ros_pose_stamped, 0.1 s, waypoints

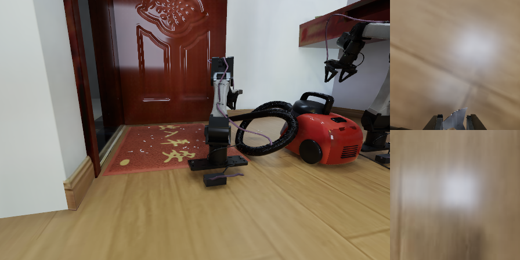R 271 -390 319, 47 1 -89, 2 -100 0, 90. L 496 77 160, 22 -48 -85, -91 -41 0, 13. Camera -569 560 306, 95 -22 -24, -23 -97 0
right_pose: {position: {x: 0.2706, y: -0.3903, z: 0.3190}, orientation: {x: -0.971, y: -0.011, z: -0.240, w: 0.000}}
right_gripper: {position: 0.0896}
left_pose: {position: {x: 0.4963, y: 0.0771, z: 0.1599}, orientation: {x: 0.808, y: -0.521, z: 0.231, w: 0.147}}
left_gripper: {position: 0.0128}

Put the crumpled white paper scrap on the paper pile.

right_pose: {position: {x: 0.2706, y: -0.3902, z: 0.3191}, orientation: {x: -0.971, y: -0.011, z: -0.240, w: 0.001}}
left_pose: {position: {x: 0.5104, y: 0.0239, z: 0.1311}, orientation: {x: 0.803, y: -0.504, z: 0.265, w: 0.175}}
left_gripper: {position: 0.0105}
